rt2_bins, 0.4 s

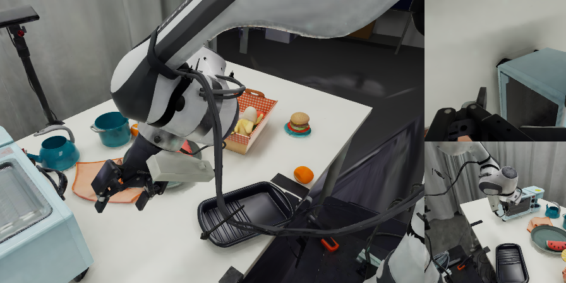R 528 179 188, 28 52 -81, 26 77 58, 88. Camera 182 399 642, 41 -68 -61, -86 -51 0

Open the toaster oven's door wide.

0 162 111 138 143 127 131 0
